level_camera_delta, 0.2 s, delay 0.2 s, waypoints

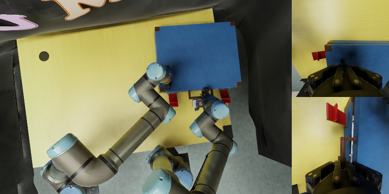R 320 1296 54, -2 97 25, -7 -26 96, 14. L 130 1230 147, 30 95 3, -8 0 100, 1. Camera 1379, 0 100 4, 100 0 0

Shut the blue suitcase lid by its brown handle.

R500500506501500499486 L499499499500500500499
